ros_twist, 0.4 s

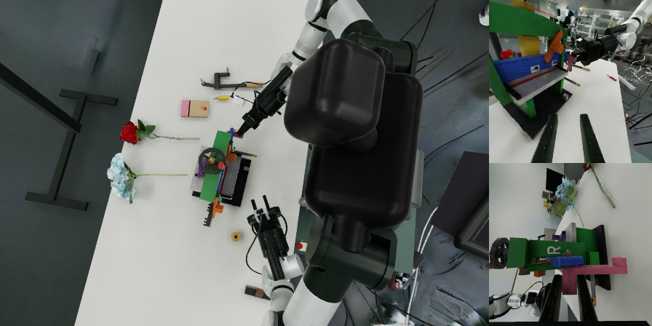R 285 -119 145, 52 79 -34, -1 -39 -92, 20. L 168 106 123, 47 -85 -26, -84 -52 17, 30. Camera 198 234 1250, 5 -22 -97, -98 -22 0

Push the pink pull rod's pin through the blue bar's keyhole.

right_twist: {linear: {x: 0.000, y: -0.001, z: -0.004}, angular: {x: 0.69, y: 0.01, z: 0.01}}
right_gripper: {position: 0.000}
left_twist: {linear: {x: 0.000, y: 0.000, z: 0.000}, angular: {x: 0.00, y: 0.00, z: 0.00}}
left_gripper: {position: 0.030}
